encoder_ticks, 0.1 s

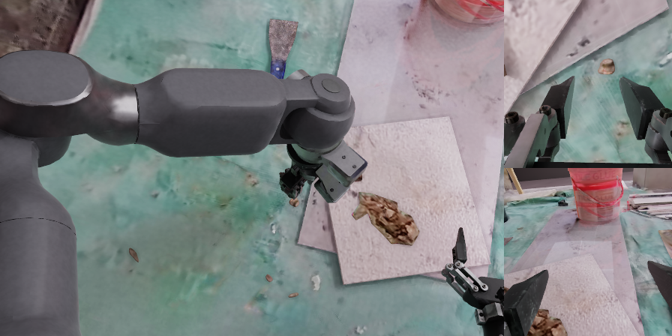R joints -101 76 34 128 13 -12 -1, 417 -216 193, 95 14 -26, 15 -99 0, 88. L joints -16 -63 72 -87 -2 29 66, 457 78 52, -1 -2 -100, -88 48 0, 41. Camera 93 59 1028, 36 11 -93, 30 -96 0
903,2911,2436,3508,2193,1910,2035,88,1867,1333,2871,1061,2027,2373,2795,41

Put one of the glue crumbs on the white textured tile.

903,2911,2436,3508,2193,1910,2035,88,1868,1338,2876,1053,2031,2375,2790,41
